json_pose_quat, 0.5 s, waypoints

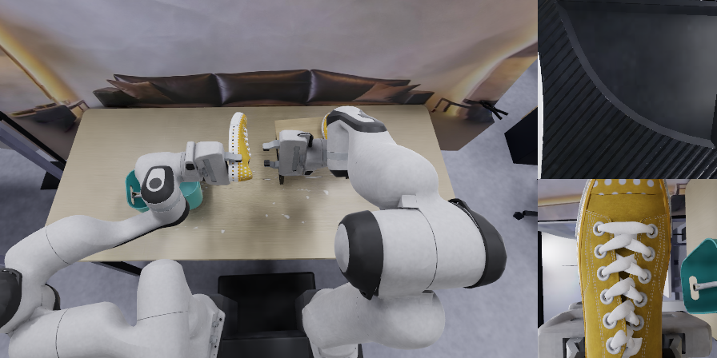R 419 -33 330, 0 100 -1, -2 -1 -100, 77. L 389 49 333, -1 -100 -1, 0 -1 100, 67. Camera -14 -26 1065, 44 -1 -90, -4 -100 -1
{"right": {"position": [0.419, -0.033, 0.330], "rotation": [0.705, -0.709, 0.009, 0.007], "gripper": 0.077}, "left": {"position": [0.389, 0.049, 0.333], "rotation": [0.703, 0.711, -0.002, -0.002], "gripper": 0.067}}

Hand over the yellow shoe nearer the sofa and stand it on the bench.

{"right": {"position": [0.417, -0.031, 0.332], "rotation": [0.706, -0.708, 0.010, 0.007], "gripper": 0.078}, "left": {"position": [0.389, 0.051, 0.334], "rotation": [0.705, 0.709, -0.001, -0.002], "gripper": 0.026}}
